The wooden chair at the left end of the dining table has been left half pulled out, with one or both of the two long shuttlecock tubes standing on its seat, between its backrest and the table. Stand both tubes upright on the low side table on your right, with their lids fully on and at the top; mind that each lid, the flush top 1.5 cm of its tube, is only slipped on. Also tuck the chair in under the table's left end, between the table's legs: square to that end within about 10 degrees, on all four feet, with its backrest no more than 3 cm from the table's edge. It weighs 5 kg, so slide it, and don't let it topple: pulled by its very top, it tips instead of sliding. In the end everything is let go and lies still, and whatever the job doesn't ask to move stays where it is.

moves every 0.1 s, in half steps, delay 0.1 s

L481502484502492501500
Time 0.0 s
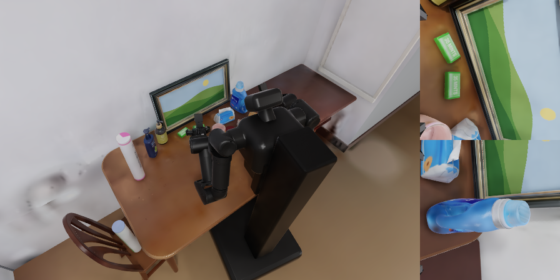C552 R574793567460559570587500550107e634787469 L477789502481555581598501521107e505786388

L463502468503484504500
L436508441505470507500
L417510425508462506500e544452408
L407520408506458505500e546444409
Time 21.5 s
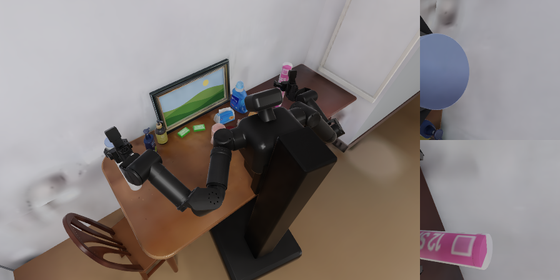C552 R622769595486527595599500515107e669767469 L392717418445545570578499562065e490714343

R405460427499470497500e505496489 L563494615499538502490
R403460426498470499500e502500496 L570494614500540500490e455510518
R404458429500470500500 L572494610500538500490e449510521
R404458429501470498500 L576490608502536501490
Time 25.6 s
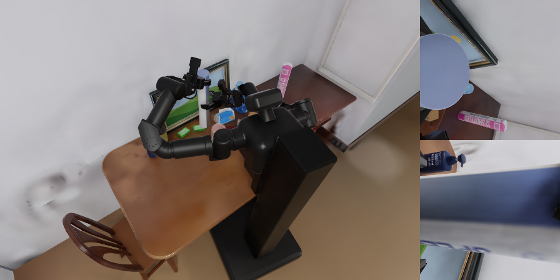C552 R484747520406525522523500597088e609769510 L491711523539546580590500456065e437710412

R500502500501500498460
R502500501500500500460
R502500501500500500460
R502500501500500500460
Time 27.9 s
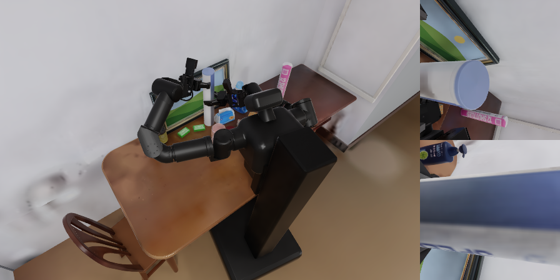C552 R494747526408525531532501595066e617769509 L486706513540546579590498456107e438710402

R611502565500528500490 L417496402502468501500
R614500567500528500490 L409532409499458502500
R613502564500528500490 L408552420500452500500
R612500566502530501490 L412566422498450499500e576546390
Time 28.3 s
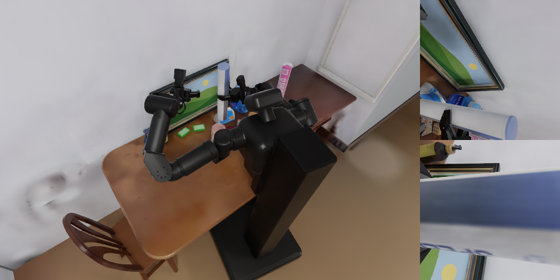C552 R517748539416526548550500587066e634770505 L469707494518545587598499480107e448714377

R612502566500530500490 L410566421496450498500e577550409
R613502564500528500490e568496458 L414564423498450499500
R615502565501528498490e564496454 L411564424498448499500
R615508565499530497490 L414566423499450497500
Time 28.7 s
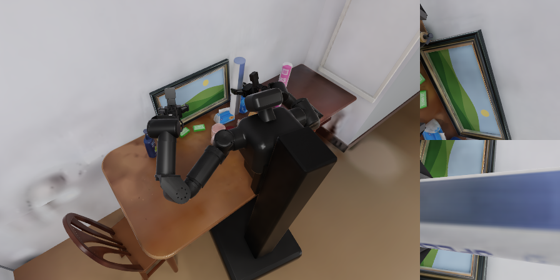C552 R543748554429526566568500573066e651768496 L447722475481547586597499522107e467723356

R615510565500530500490 L412566422499450497500
R615514560500528500490 L414566421499450497500
R616520559499528497490 L414566421497450496500
R616526559499530497490 L420568419497452496500e554544487
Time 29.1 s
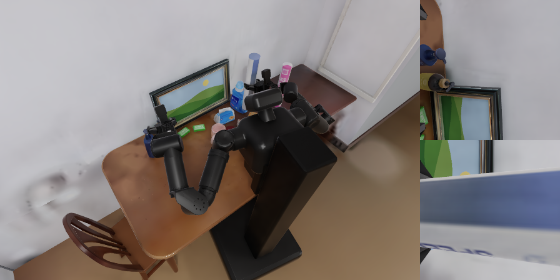C552 R563749566442526578580500559066e662767487 L429733460453547575585499553107e481730348

R616532559500530500490e525506441 L423570418499452497500e548548493
R614540553500528500490e517510439 L428568417501452498500
R613546551498528499490 L431570414500452496500
R611554547498528499490 L434572408500452496500
